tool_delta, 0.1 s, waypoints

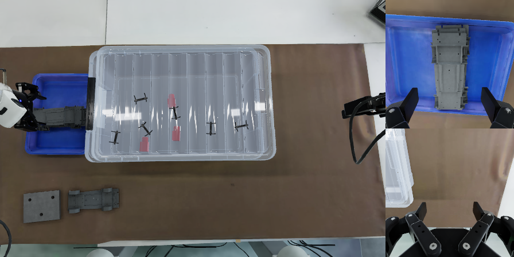R 411 503 106, 1 100 -4, 100 -1 2, 87. L -521 710 161, 0 100 3, 5 3 -100, 87. Camera 858, 0 99 14, 100 0 0

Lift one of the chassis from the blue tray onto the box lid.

L491497513496499498501
